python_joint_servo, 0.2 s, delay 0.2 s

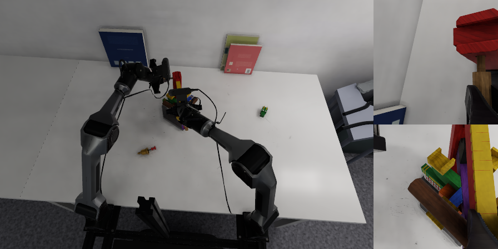R joints 44 113 -90 -39 38 57, 429 10 166, 69 15 -71, 22 -98 0, 18. L joints -14 126 -121 -19 52 78, 554 99 194, 53 -40 -75, -84 -19 -50, 15. Camera -125 -22 948, 51 1 -86, 5 -100 2
right.servo_j([0.771, 1.965, -1.563, -0.687, 0.670, 0.988])
right.gripper.move(0.018)
left.servo_j([-0.238, 2.198, -2.119, -0.324, 0.899, 1.363])
left.gripper.move(0.015)

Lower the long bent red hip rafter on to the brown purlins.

right.gripper.move(0.000)
left.servo_j([-0.272, 2.230, -2.182, -0.300, 0.926, 1.317])
left.gripper.move(0.000)
